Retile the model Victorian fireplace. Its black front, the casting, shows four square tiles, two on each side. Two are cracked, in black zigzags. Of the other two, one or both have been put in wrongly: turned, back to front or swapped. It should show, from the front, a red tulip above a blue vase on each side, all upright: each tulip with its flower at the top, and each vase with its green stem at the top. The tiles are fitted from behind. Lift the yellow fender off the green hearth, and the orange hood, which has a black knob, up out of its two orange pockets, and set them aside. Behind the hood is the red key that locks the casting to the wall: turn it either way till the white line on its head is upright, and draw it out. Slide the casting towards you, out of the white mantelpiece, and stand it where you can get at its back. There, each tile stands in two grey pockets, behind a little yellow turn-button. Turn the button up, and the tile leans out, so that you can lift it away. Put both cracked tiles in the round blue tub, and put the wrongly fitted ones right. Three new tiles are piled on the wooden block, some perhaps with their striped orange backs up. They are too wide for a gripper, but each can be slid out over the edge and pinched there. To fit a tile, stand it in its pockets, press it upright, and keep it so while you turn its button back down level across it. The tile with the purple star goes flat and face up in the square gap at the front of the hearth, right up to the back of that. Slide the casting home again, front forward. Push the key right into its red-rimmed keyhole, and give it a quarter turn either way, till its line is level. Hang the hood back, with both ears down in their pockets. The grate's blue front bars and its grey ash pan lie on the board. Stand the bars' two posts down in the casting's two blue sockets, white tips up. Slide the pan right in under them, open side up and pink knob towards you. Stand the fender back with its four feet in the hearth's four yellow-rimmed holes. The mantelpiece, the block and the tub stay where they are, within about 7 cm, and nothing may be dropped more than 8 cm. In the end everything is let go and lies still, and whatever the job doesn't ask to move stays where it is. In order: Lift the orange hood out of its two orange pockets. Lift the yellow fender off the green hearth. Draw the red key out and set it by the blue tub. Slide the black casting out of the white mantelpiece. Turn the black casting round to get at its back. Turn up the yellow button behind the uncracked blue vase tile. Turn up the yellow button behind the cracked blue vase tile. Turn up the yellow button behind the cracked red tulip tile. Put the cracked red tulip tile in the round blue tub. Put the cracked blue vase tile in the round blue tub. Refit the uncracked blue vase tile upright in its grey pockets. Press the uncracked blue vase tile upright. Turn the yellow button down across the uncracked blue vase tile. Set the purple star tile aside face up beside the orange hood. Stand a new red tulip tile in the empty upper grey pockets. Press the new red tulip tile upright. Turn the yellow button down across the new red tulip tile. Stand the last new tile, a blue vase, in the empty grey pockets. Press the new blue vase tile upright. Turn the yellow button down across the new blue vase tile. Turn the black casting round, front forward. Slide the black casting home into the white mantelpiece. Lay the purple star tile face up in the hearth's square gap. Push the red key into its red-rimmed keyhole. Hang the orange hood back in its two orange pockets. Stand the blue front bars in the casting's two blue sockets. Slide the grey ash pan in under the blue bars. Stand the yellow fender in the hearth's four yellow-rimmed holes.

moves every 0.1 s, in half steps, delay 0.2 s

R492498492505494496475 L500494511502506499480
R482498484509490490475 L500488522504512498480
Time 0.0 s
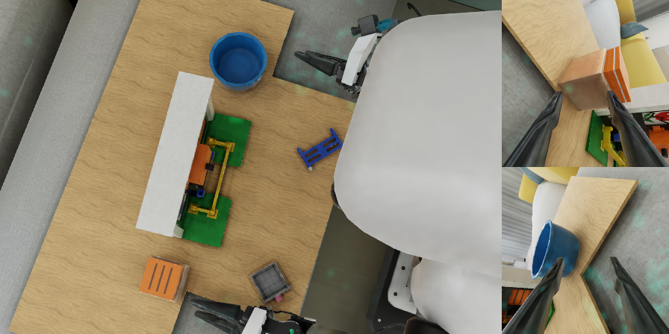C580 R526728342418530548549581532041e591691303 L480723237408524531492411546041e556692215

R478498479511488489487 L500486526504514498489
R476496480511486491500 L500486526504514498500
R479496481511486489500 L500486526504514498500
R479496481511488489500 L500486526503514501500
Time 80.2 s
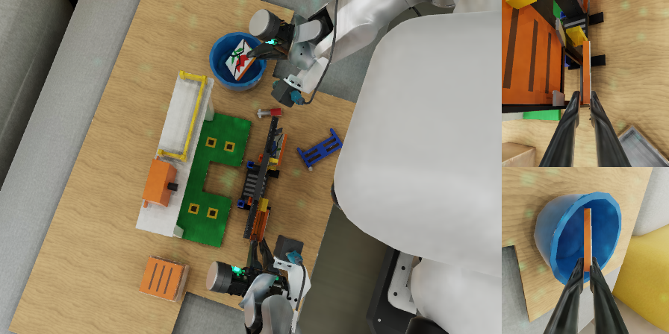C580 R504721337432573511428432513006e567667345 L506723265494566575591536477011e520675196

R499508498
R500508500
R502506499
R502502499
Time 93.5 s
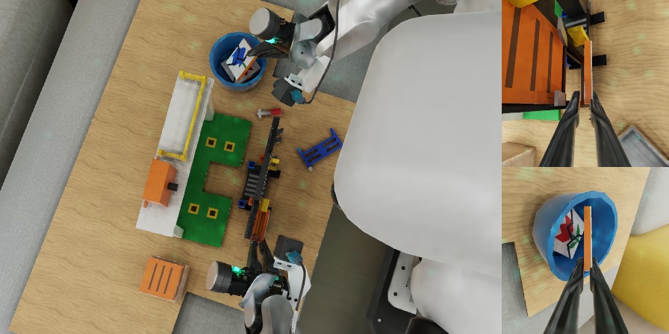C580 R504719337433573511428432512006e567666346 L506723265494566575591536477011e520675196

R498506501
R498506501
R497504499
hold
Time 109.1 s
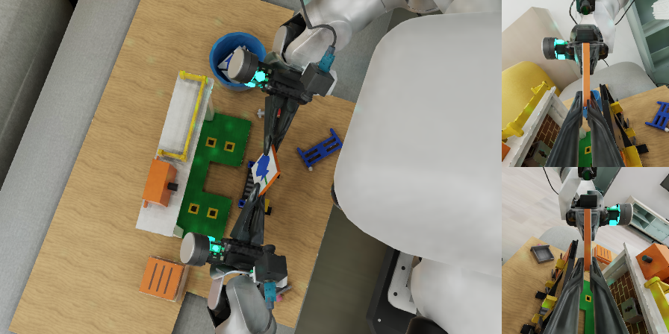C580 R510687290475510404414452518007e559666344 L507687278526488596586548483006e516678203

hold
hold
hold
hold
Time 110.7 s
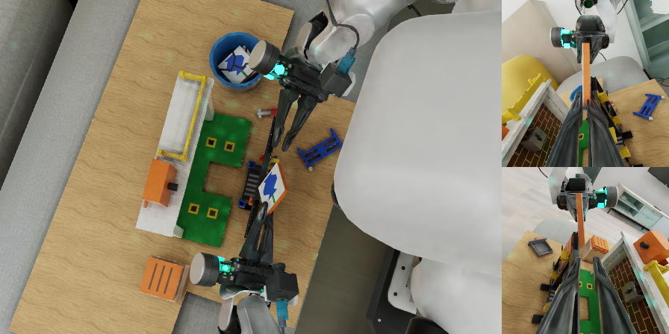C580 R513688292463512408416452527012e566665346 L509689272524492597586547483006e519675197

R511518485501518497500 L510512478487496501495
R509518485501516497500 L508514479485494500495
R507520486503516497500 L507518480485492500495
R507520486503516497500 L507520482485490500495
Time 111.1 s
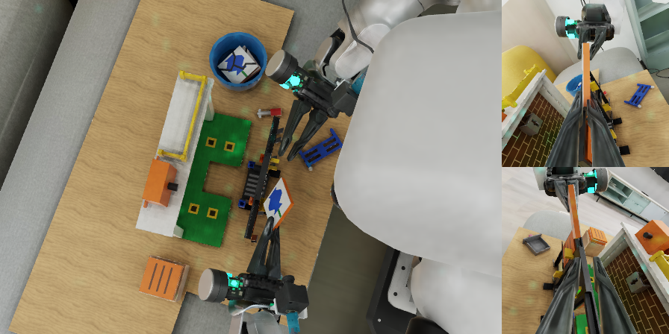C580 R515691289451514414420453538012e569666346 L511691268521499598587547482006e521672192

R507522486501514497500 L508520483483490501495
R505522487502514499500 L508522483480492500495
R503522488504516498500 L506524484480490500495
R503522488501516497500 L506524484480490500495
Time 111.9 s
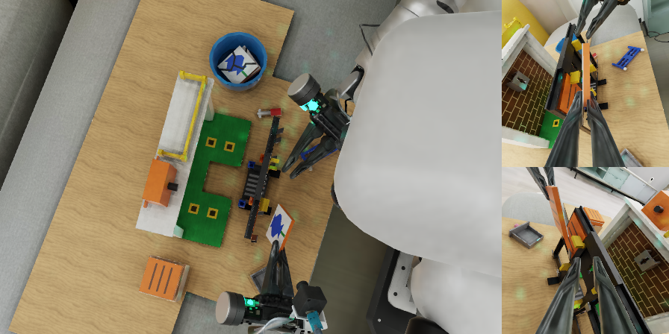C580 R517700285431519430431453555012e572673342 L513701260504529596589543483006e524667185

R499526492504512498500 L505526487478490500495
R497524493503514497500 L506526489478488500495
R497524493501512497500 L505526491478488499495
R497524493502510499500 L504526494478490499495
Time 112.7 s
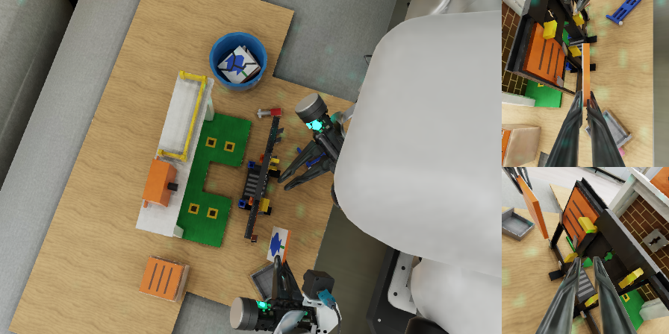C580 R515709282421522443440453565012e572679337 L514710256490555583591539485006e526666184

R498514496502506499500 L498506512493498499495
R497514497 L497504514
R497514497502504499500 L497504514498500501495
R498512496500506500500 L497506512
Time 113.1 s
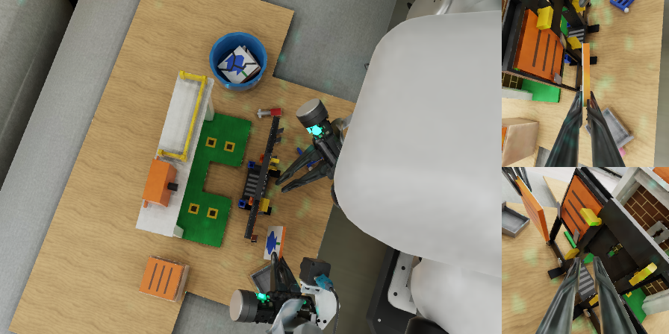C580 R514712282418523448444452568012e571682334 L513713258486562577591538486006e525669186

R498512496 L497504512497500499495
R498510496502502499500 L498504510
R498508496502504499500 L497502508
R498508496e512510486 L499502507497500499495
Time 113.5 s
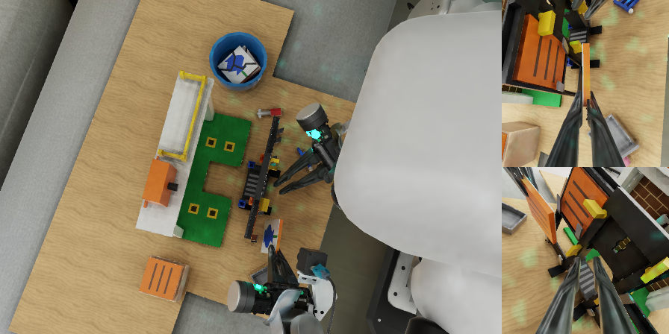C580 R514714281416524451446452570012e571683333 L512714260485563576591538486006e525671188

R499510498500502500500e512510486 L499502507
R500508500 L499502509
R499504498500502500500 L499504507498500501495
R498504496 L500504504
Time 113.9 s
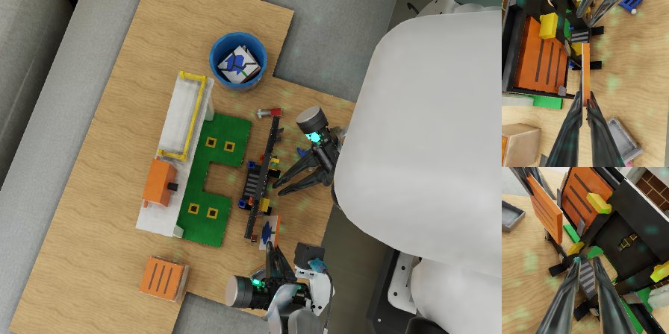C580 R513716281415524453448452571012e573685331 L511714262485564575592538486006e524672189

R499506498502504499500 L499504503
R497506499 L499504503
R499506498 L500504504
R499506498500502500500e510508487 L498504505499500498495
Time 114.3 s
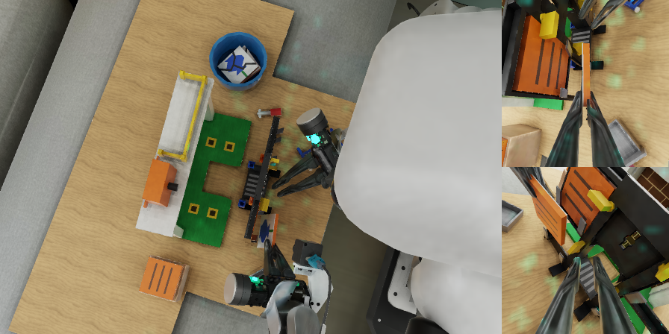C580 R513717281414525455449452572012e573685330 L510715262484565575591538486006e524673190

R498506496e512510486 L498504505
R499508498500502500500 L500504504
R497506499 L500506504
R499506498500502500500 L499506503
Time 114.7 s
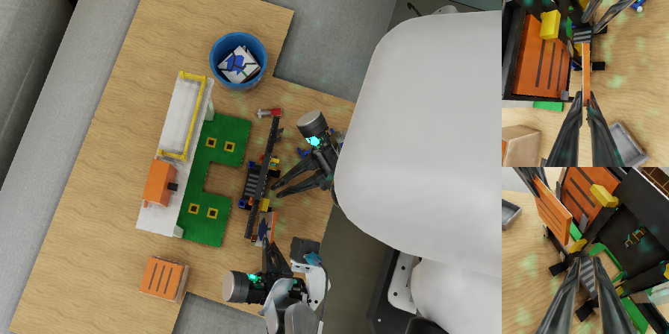C580 R513718281413525457450452572012e574687328 L510715263484565575592538486006e524674191

R499504498
hold
hold
hold
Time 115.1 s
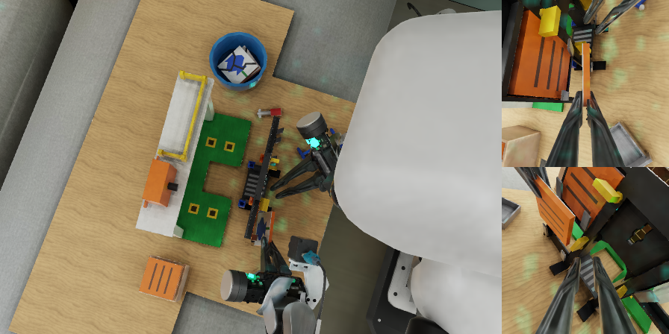C580 R513719281413525458451452573012e574687327 L509716263484565574592538487006e524675192

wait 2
R500500500500500500487 L502500504
R500500500500500500487 L502500506504502500495
L495502504
L488506503
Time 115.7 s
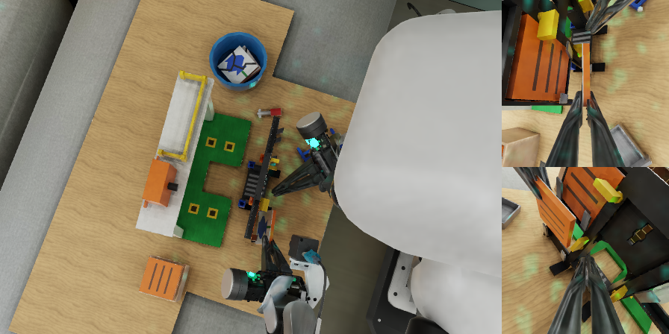C580 R513719280413525458451452573001e574687327 L510716264485564575592538486006e524675192

L493504505
L499502507
L497502503500512500495
L494504500498522501495
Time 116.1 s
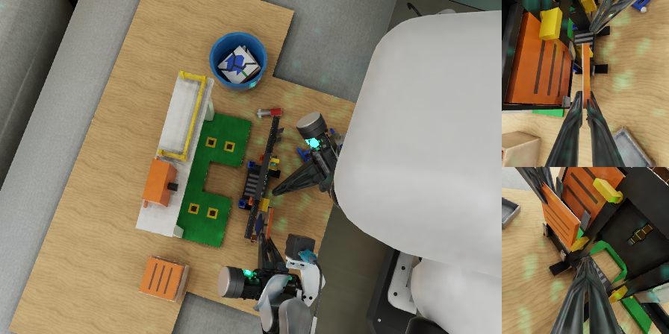C580 R513719280413525458451452573000e574687327 L509717265485563576592538486006e523675193

L491502499498514501495
L493504499
Re510504493 L497508499
Re510504493 L499510498
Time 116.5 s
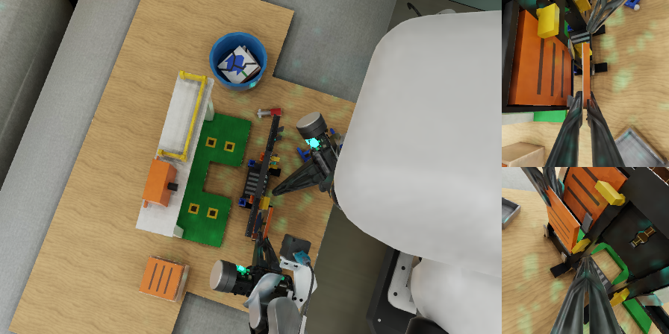C580 R513719280413525458451452573000e574687327 L507718265493564577590538477006e521675194

L500508500
L500506500
L500506500
L499506498501500497495
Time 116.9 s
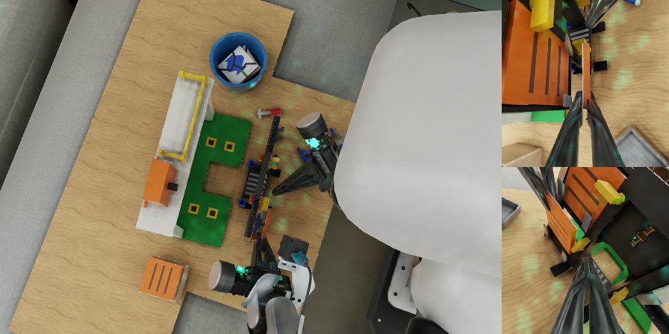C580 R513719280413525458451452573000e575688326 L507719265493564577589538476006e521676195

L499506498
L500506500
L500506500
L500506500
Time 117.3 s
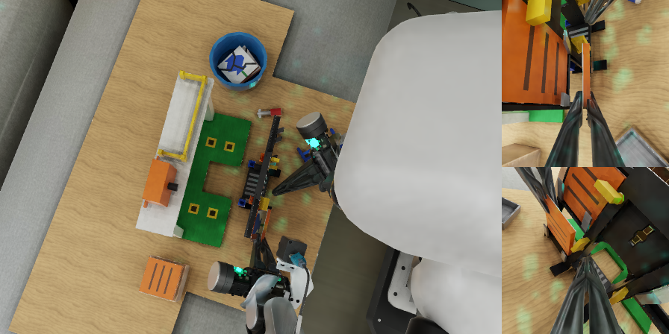C580 R513719280413525458451452573000e575688326 L507720265494564577590537477006e522676195

L500506500499500498495
L500506500
L500506500
L498506501
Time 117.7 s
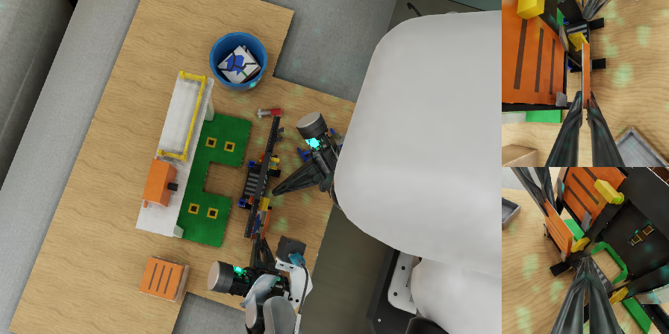C580 R513719280413525458451452573000e575688326 L507722265494564577590536476006e522676195

L498504501
hold
hold
hold
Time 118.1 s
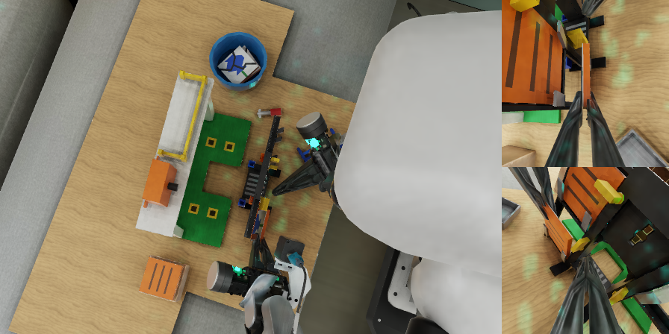C580 R513719280413525458451452573000e575688326 L507723265494564577590536476006e522677196

hold
L500500500499500498514
L500500500499500498507
hold
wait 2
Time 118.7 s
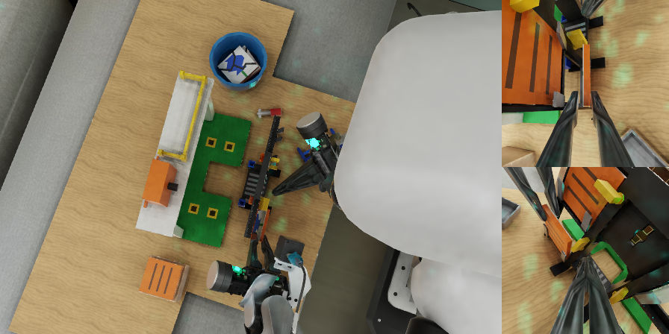C580 R513719280413525458451452573000e575688326 L507723265495564577590536476013e521677196

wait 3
L501492491
L502484484
L507490482
L513496486500502500500
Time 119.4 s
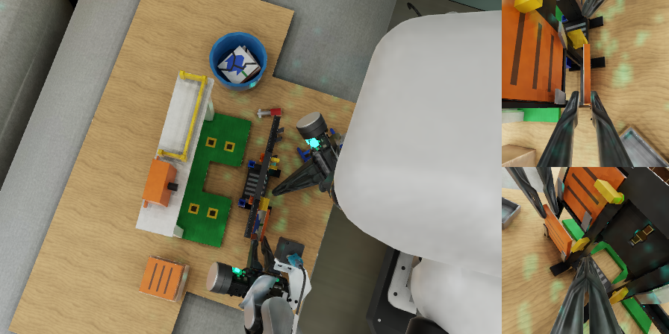C580 R513719280413525458451452573000e575688326 L507721264495564577590535476012e522676195

L519502490
L524508494
L518514506
L506516515
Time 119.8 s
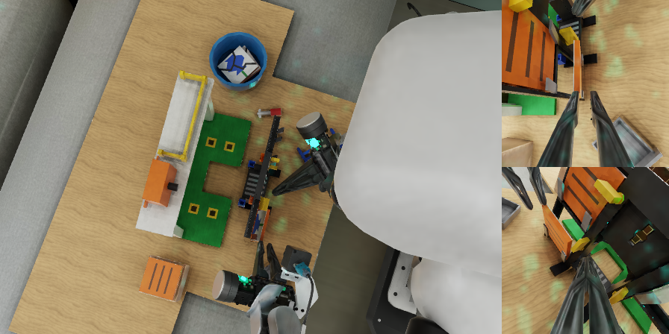C580 R513719280413525458451452573000e575688326 L510721261496564576590535475012e523675193

L500510511
L495504509
L489504509
R492502497 L486500508
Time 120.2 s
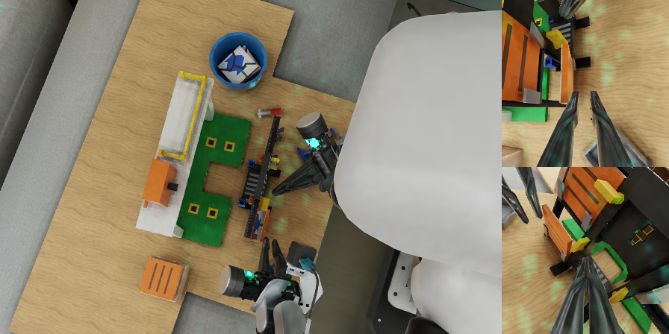C580 R513719280413525458451452573000e575688326 L511723263496564577590535475012e523677194

R486504493 L485496506
R490500496 L489496505
R490500496500502500500 L491498504
R489502494 L489498505
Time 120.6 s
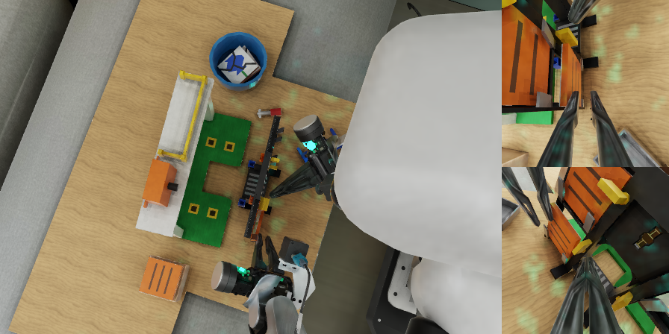C580 R511720280413525458451452573000e574688325 L508724265496565576590535475012e522677196

R489502494 L489496505
R493500494 L494498502
R494498492 L498498501
R496498491
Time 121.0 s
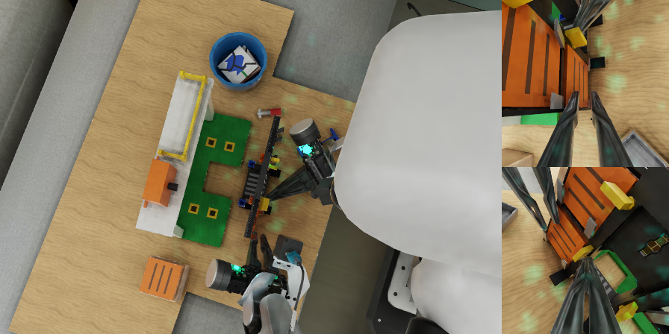C580 R510720278413525458451452573000e573689323 L506723265496565576590535475012e521677197

R497500493
R497500493
R497500493
R496500495
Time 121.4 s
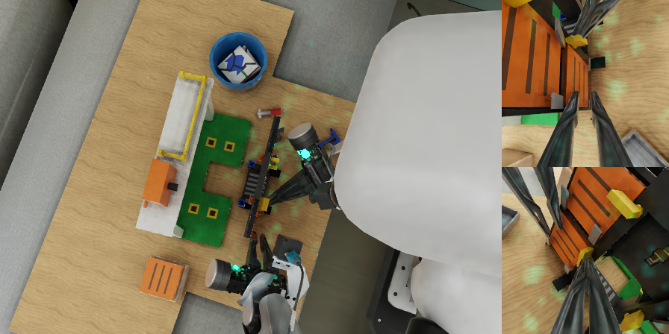C580 R509720277413525458451453573000e572689322 L506723265496564576590535475012e521677197

R496500495
R498500494
R498500494
hold
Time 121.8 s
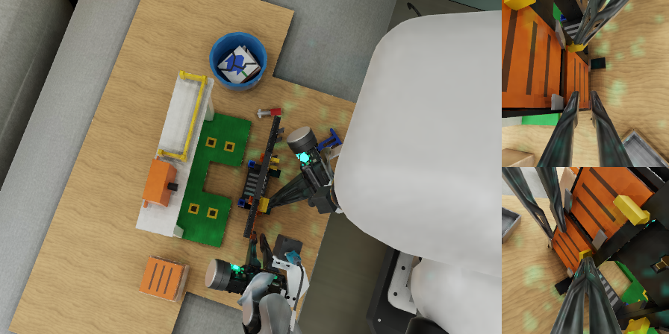C580 R509720275413525458451453573000e572690321 L506723266496564576590535475012e521677197

R497502499
R497504497
R498502496
R498502496
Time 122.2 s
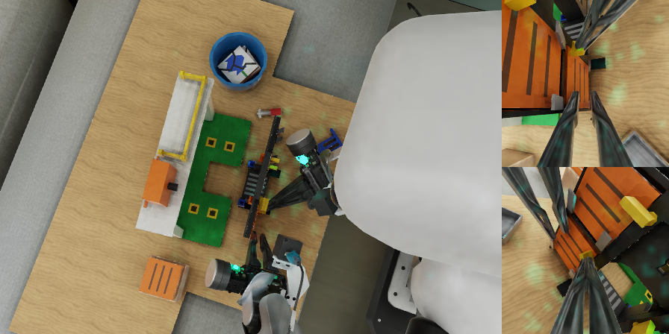C580 R508721274413526459451453573000e571690320 L506723266496564577590535475012e521677197

R498502496
R498502496
R497502497
hold
